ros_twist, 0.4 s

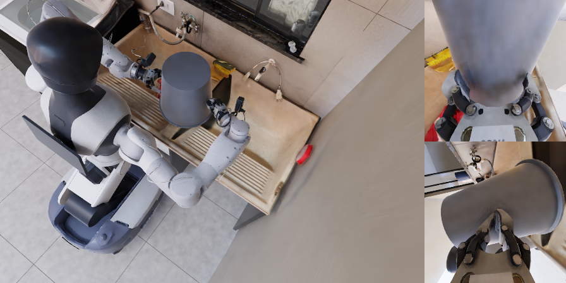R 383 -350 444, 49 83 -26, -23 -16 -96, 0. L 347 -115 416, 25 -97 -2, -97 -25 3, 119. Camera -228 -641 1353, 42 16 -89, 55 -83 11

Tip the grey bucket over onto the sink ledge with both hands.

right_twist: {linear: {x: -0.010, y: -0.030, z: -0.002}, angular: {x: 0.00, y: 0.00, z: 0.00}}
right_gripper: {position: 0.000}
left_twist: {linear: {x: -0.012, y: -0.029, z: -0.004}, angular: {x: 0.00, y: 0.01, z: -0.02}}
left_gripper: {position: 0.116}
